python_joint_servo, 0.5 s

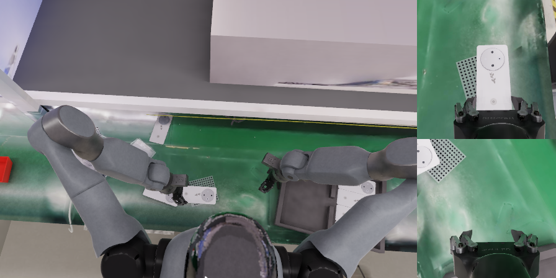R joints -131 -51 53 120 91 -28 3, 330 -184 81, 7 18 -98, 90 -44 -2, 81. L joints 133 55 -45 -126 -69 14 -1, 258 132 64, 1 -32 -95, -100 0 -1, 71. Camera 15 35 1279, 38 2 -92, 6 -100 1
right.servo_j([-2.284, -0.882, 0.933, 2.088, 1.580, -0.488, 0.056])
right.gripper.move(0.081)
left.servo_j([2.326, 0.956, -0.788, -2.206, -1.204, 0.236, -0.026])
left.gripper.move(0.071)

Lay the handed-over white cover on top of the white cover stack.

right.servo_j([-2.256, -0.867, 0.872, 2.097, 1.907, -0.429, 0.256])
left.servo_j([2.211, 0.867, -0.535, -2.177, -0.924, 0.075, 0.099])
left.gripper.move(0.056)
